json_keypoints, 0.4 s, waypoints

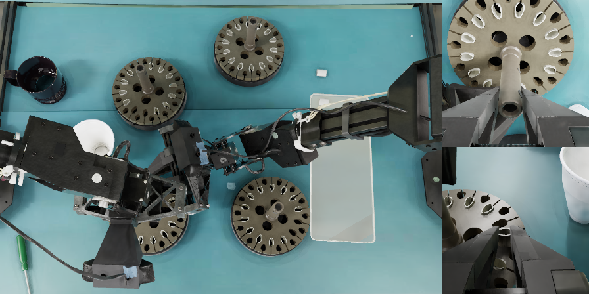R -10 132 52, -26 91 -33, 96 28 0, 8. L -56 127 109, 1 1 -100, 2 100 1, 16. Camera -157 6 797, 28 -1 -96, 0 -100 1
{"right": {"points": [21.8, 23.5, 92.1, -23.0, 128.4, 52.3, 3.7, 136.0, 52.2]}, "left": {"points": [-56.6, 125.6, 229.1, -55.4, 144.8, 109.3, -56.2, 108.6, 109.0]}}

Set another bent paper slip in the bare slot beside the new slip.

{"right": {"points": [21.8, 22.8, 93.1, -29.5, 125.4, 52.3, 10.1, 136.9, 52.0]}, "left": {"points": [-56.7, 125.7, 229.1, -55.7, 136.8, 109.2, -56.1, 116.8, 109.0]}}
